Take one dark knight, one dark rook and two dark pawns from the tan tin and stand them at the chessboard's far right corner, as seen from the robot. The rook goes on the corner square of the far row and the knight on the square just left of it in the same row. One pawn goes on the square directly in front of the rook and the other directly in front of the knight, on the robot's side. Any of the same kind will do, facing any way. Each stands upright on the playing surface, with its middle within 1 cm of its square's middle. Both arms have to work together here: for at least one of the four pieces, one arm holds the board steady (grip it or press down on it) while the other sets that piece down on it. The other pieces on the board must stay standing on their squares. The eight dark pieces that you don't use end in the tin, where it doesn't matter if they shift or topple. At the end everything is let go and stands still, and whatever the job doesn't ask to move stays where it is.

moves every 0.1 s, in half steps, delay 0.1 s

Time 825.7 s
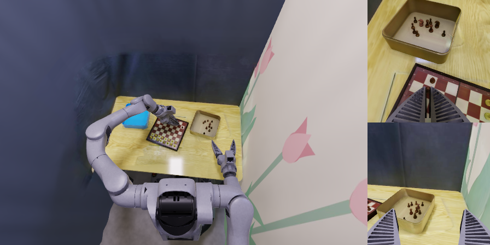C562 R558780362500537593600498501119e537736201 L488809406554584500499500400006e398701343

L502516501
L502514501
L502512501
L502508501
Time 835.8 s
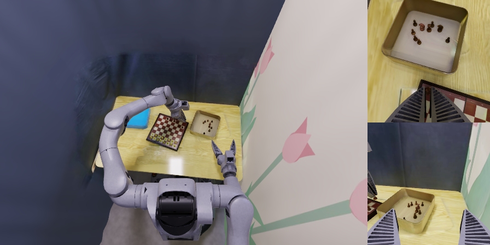C562 R558780362500537593600498501119e537736201 L500804410535593498493500400008e421691352

L489506501
L489506501
L492506501
L496504499
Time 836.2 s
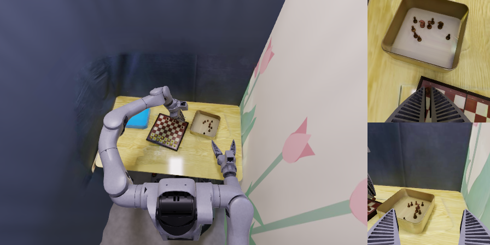C562 R558780362500537593600498501119e537736201 L498805411535593498493500400008e420692351

hold
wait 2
L500514500
L500524500
L500522503
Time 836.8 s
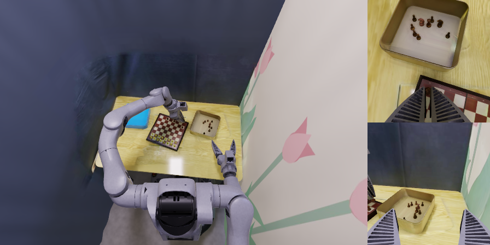C562 R558780362500537593600498501119e537736201 L498807410535593497493499400008e419692351

L500518503
L502516504
L503514503
L502512501
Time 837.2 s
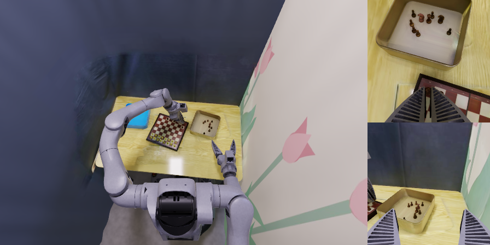C562 R558780362500537593600498501119e537736201 L498810410535593497493499400008e420695352

L502508501
L500508503
L502510504
L502512504
